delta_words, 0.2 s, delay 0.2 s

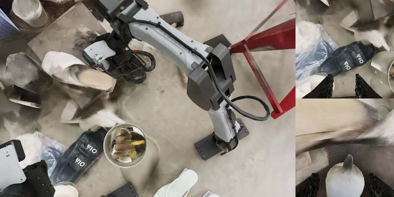R -145 640 221, -54 75 -38, -67 -12 73, 59. L -248 483 -75, -16 91 39, 92 -1 39, 28. Camera 782, 0 99 17, 100 0 0

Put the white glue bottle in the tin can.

R up 4 away 2 tipaway 1 open 1 L right 0 tipaway 0 open 1
